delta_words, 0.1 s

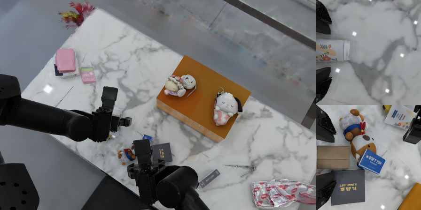R -43 1073 88, -6 94 33, 99 1 16, 58. L -168 1105 273, 6 94 34, 98 0 -17, 63. Camera 1122, 0 96 28, 100 0 0

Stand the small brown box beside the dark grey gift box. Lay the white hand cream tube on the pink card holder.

R left 1 down 4 away 1 tipaway 0 close 41 L left 2 down 5 near 1 tipaway 0 close 41
